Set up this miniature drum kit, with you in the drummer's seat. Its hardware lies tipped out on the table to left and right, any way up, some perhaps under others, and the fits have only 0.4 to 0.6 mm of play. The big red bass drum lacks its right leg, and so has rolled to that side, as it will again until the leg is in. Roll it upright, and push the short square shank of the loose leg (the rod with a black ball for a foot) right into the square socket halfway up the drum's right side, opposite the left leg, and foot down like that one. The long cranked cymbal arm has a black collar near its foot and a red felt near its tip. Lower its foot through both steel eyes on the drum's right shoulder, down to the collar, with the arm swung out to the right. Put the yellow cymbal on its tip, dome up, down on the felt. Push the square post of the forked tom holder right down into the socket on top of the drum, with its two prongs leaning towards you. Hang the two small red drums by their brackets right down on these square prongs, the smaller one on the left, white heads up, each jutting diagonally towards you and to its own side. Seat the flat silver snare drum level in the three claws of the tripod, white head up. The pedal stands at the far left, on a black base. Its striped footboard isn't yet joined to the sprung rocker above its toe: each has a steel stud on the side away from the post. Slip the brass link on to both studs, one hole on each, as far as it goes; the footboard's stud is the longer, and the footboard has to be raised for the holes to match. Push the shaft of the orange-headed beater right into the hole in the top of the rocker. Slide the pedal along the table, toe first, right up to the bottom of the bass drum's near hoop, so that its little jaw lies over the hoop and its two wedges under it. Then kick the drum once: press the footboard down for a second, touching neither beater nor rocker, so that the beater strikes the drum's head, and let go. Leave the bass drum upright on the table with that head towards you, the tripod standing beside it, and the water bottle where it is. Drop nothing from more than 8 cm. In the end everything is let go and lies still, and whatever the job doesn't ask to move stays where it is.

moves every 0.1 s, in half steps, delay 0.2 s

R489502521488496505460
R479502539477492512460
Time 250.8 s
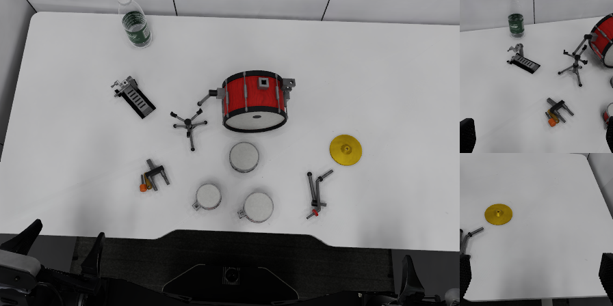C575 R583655248513554583599490491099 L431652261517550585598501479100

R470504556469488516461
R466502564469488518479
R464506568469488518492
R462512571467490516500
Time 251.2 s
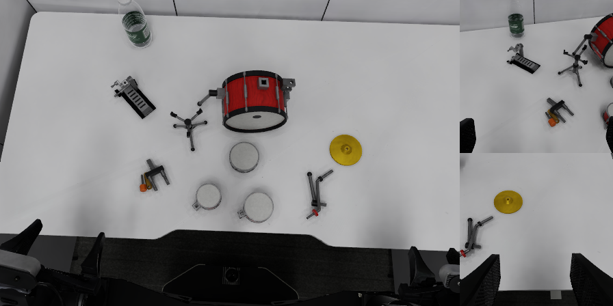C575 R579657254506567574600495496049 L431652261517550585598501479100

R461520573467490516500
R461528573467494514500
R464536570467496512500
R458542567467498514500
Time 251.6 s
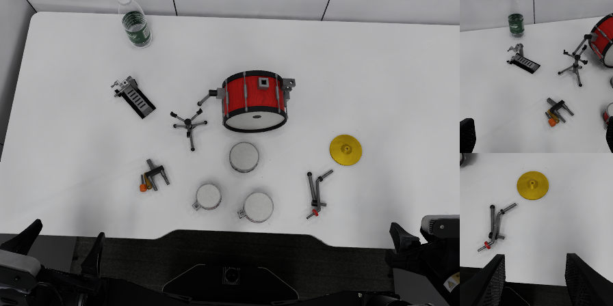C575 R573661264494581558600505503045 L431652261517550585598501479100

R469528548479500511500
R469534544481500509500
R467544546477500510500
R471540542478500507500
